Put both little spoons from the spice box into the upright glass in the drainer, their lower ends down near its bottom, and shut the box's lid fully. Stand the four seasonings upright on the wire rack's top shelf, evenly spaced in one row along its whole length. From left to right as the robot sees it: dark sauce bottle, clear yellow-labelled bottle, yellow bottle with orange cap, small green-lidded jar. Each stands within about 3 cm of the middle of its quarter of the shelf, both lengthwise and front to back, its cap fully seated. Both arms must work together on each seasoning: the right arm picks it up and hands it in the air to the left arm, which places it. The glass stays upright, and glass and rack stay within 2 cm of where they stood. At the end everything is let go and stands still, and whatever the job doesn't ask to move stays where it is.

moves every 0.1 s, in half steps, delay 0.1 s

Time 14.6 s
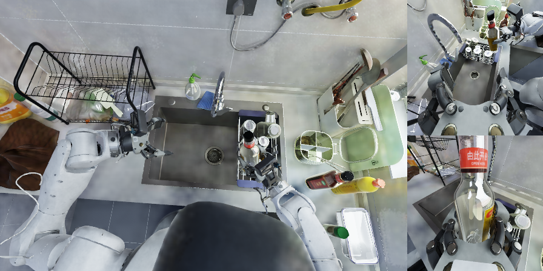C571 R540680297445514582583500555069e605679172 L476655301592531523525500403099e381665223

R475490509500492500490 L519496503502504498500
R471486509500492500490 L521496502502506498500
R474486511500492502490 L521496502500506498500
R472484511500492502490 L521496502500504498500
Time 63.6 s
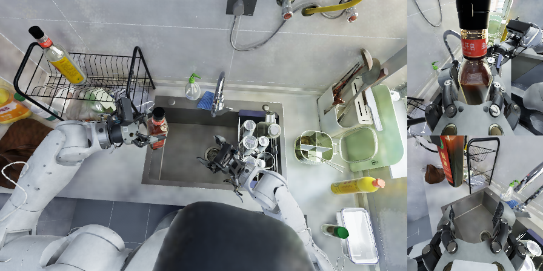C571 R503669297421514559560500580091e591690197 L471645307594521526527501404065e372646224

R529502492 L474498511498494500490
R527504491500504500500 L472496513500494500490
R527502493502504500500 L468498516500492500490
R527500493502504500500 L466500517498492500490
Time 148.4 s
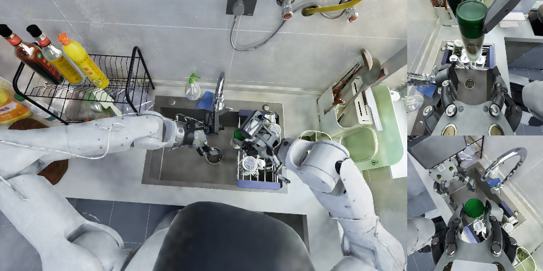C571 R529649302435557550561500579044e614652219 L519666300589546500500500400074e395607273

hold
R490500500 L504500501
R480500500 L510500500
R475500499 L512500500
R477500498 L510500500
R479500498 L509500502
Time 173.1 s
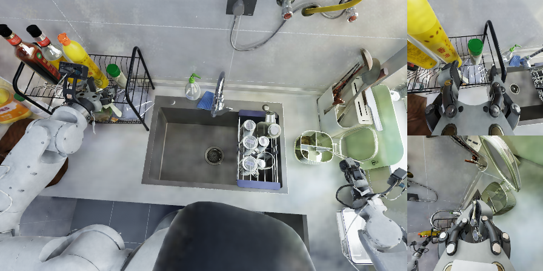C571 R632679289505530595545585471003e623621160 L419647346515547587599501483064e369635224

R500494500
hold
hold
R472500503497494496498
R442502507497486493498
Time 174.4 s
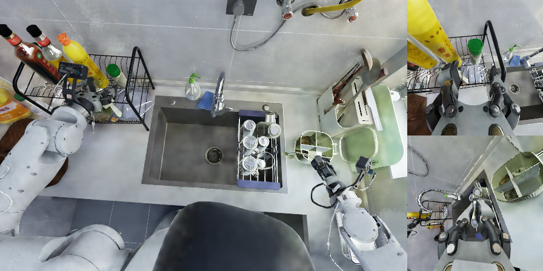C571 R604681292486539591561576477003e624624163 L419647346515547587598501483064e369635224

R429514509497484493498
R432524507497484494498
R450540505498488498498
R468552504498492498498
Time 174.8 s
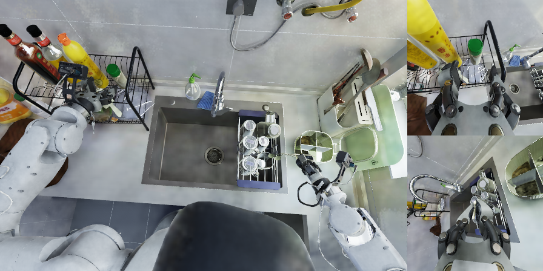C571 R591684293478542588567572483003e625630166 L419647346515547587598501483064e369635224

R486562501
R494562499
R496562499
R496560499
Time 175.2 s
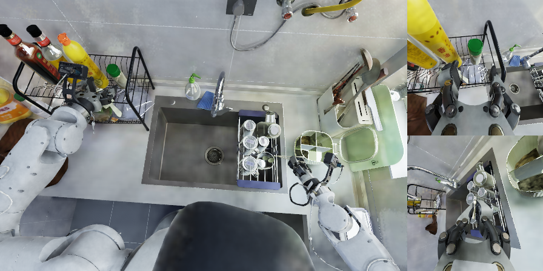C571 R589696294477543587569571484003e626636170 L419647346515547587598501483064e369635224

R496554499
R498552498
R498532498
R498528498
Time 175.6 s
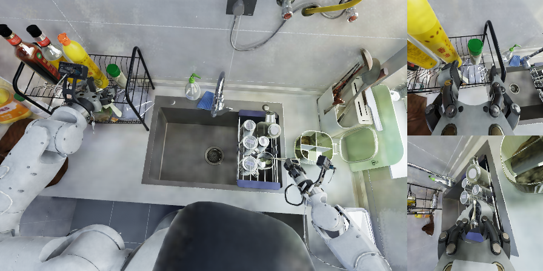C571 R588705294476543587568571484003e625641172 L419647346515547587598501483064e369635224

R498528500
R496532499
R496518499
R498514498
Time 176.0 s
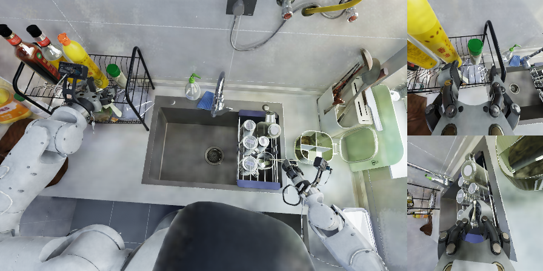C571 R588710294476543587568571483003e625644173 L419647346515547587598501483064e369635224

R498514500
R498518498
R496516499
R498518498
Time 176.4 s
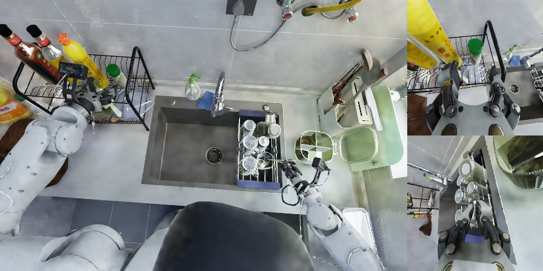C571 R588713294476543587568571484003e625645174 L419647346515547587598501483064e369635224

R498518498
R498512498
R498506500
hold
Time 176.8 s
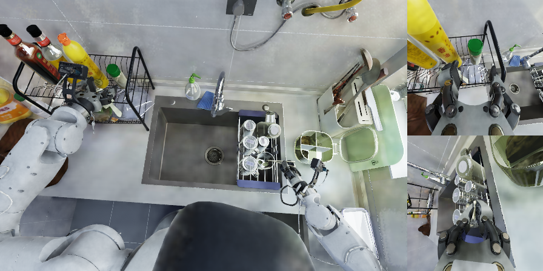C571 R588715293476543587568571483003e625646175 L419647346515547587598501483064e369635224

hold
hold
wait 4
R500500498500500500528
R500500498500500500528
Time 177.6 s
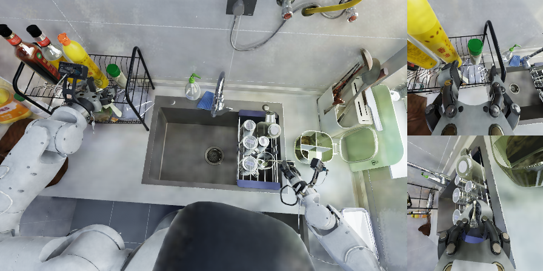C571 R588716294476543587568571484006e625647175 L419647346515547587598501483064e369635224

R500500500500500500521
R500500500500500500505
hold
hold
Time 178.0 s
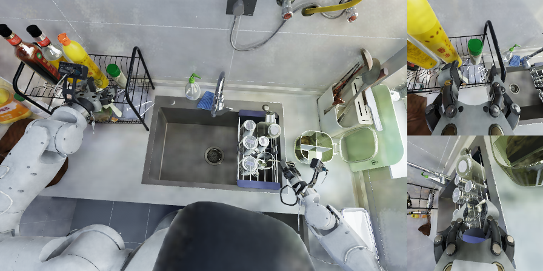C571 R588716293476543587568571484029e625646174 L419647346515547587598501483064e369635224

hold
R505502481
R511506459
R516510446
R518512444
R518510446500502498506
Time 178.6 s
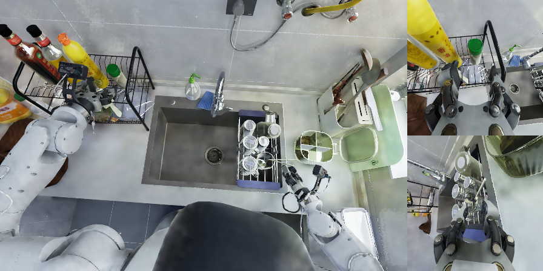C571 R590716286476542587568572484029e625642171 L419647346515547587598501483064e369635224

R521508447499502496506
R540492464502502487500
R561478480505502481500
R557476491505504483500
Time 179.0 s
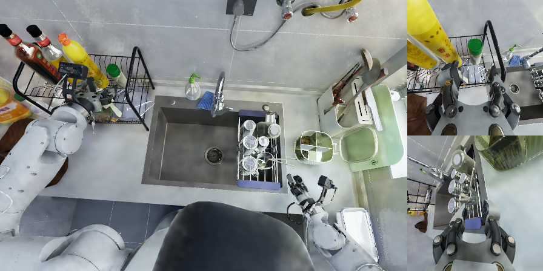C571 R595716278479542588572568485035e625635167 L419647346515547587598501483064e369635224

R558472497505504483500
R564466502505504483500
R572460505505504483500
R552472504504502487500
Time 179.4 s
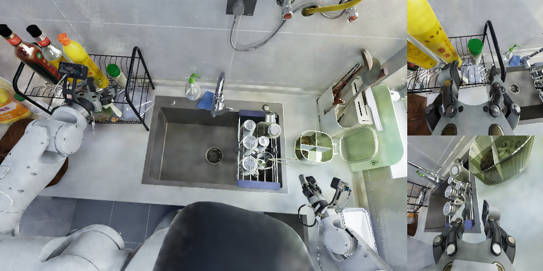C571 R607711277486541590578560485035e625629165 L419647346515547587598501483064e369635224

R552472504504502487500
R560468505505502485500
R574460506505504481500
R552472504503504485500
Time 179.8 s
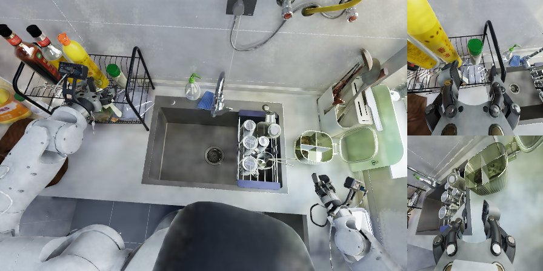C571 R618705278491540591584553485035e624625163 L419647346515547587598501483064e369635224

R551472503503504485500
R560468503503504483500
R574460504503504481500
R551470503502504487500
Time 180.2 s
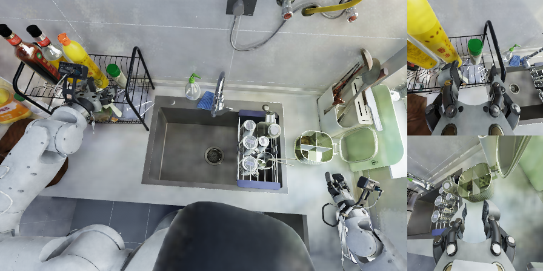C571 R628699278497539592589544484035e624622162 L419647346515547587598501483064e369635224

R551472503503504485500
R558470503503504483500
R564466504503504483500
R554470504502504487500
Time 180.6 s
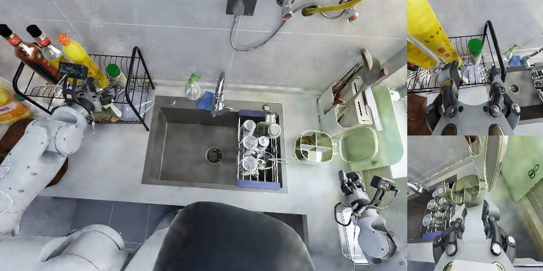C571 R639694279503538593592534483035e623620161 L419647346515547587598501483064e369635224

R542476506500504488500
R532480510500502488500
R526482509502502489500
R524486508502502491500
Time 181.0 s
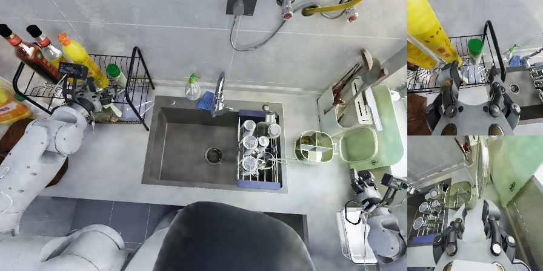C571 R646690280507537592595527482035e623619161 L419647346515547587598501483064e369635224

R516490507501502494500
R516490507
R514490508501502496500
R516490507501502494500
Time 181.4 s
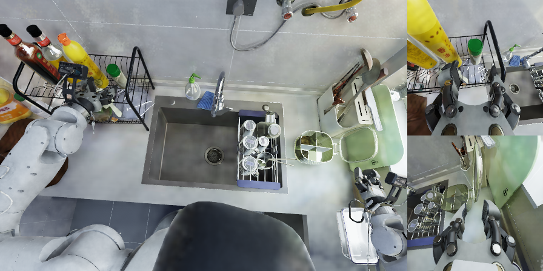C571 R650688281510537592595523481035e623619161 L419647346515547587598501483064e369635224

R514490508501502494500
R509492504
R503496504
hold
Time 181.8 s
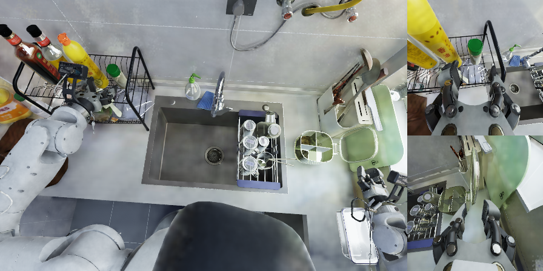C571 R652687281512536592596520480035e623620161 L419647346515547587598501483064e369635224

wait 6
R504500524
R507500548
R494492554502498491500
R482490544501496482500
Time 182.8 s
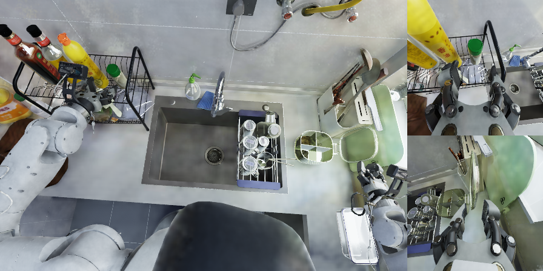C571 R653687287513536592596518480035e624624163 L419647346515547587598501483064e369635224

R466490527501494471496
R454488515502494465500
R447494508499492464493
R448500506497492464495
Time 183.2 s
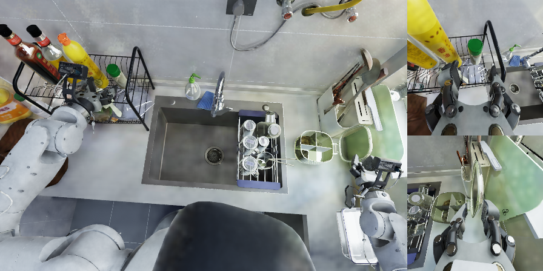C571 R647685292518532593598495482031e625627165 L419647346515547587598501483064e369635224

R450504503497494464500
R448510504497494464500
R448518506498494466500
R448520506498494466500
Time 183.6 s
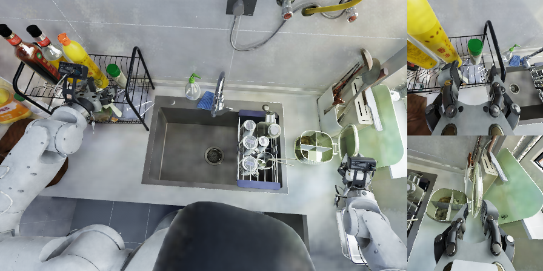C571 R639684294524527593593467486028e625629166 L419647346515547587598501483064e369635224

R450524505497494464500
R450526503497492464500
R454532503498494466500
R458534504496494466500
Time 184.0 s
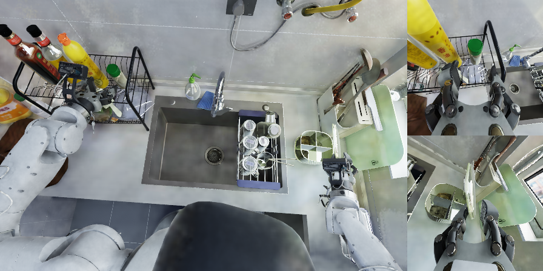C571 R630687295527521594580441490028e626634168 L419647346515547587598501483064e369635224

R460538503495494464500
R464538503495496464500
R468544502495496464500
R470544502495496464500
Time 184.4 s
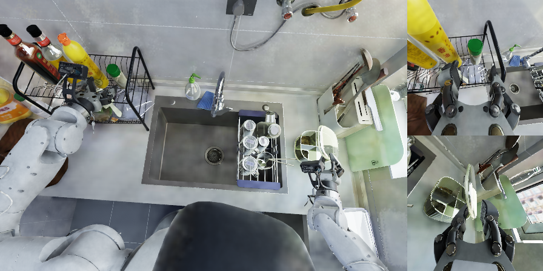C571 R623693296529515594561421494028e625642172 L419647346515547587598501483064e369635224

R476548501493498465500
R478548500493496465500
R484530491496498480500
R492516479
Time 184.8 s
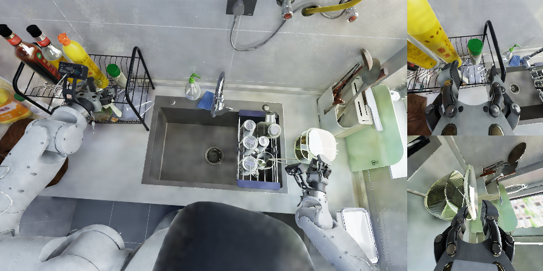C571 R619701296530510595539408497028e624649175 L419647346515547587598501483064e369635224

R493504475
R495504472
R495496462
R493488452
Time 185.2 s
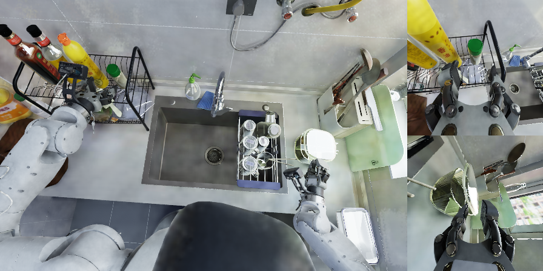C571 R618701291531510595538408497028e624647174 L419647346515547587598501483064e369635224

R493464452498500500532
R493444454498500500532
R497428464498498498521
R498420470498498498505
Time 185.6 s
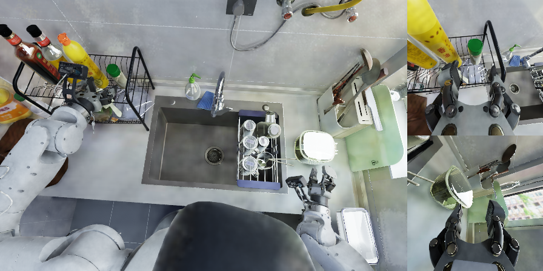C571 R616693283531511595539408498057e625638169 L419647346515547587598501483064e369635224

R501448484
R501480494
R500500498
hold
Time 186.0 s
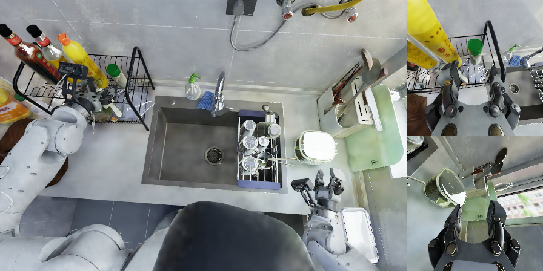C571 R617685280530510595538408498059e625629165 L419647346515547587598501483064e369635224

hold
hold
hold
hold
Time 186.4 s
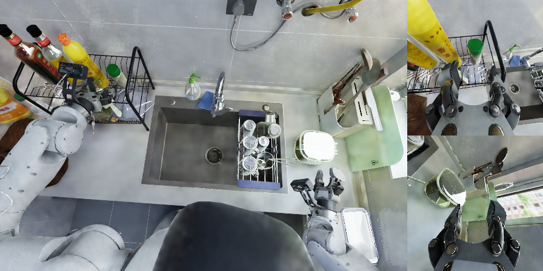C571 R616685280530511595538408498059e625629165 L419647346515547587598501483064e369635224

hold
hold
hold
hold
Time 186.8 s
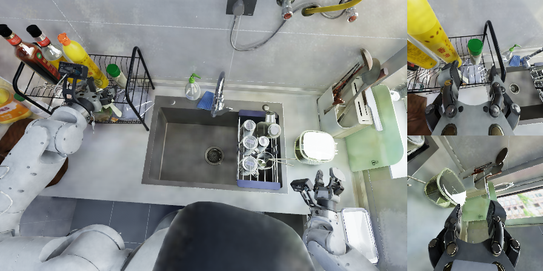C571 R616685280530511595538408498059e625629165 L419647346515547587598501483064e369635224

hold
hold
hold
hold
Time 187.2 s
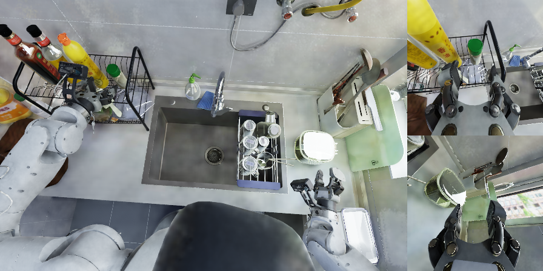C571 R616685280530511595538408498059e625629165 L419647346515547587598501483064e369635224

done
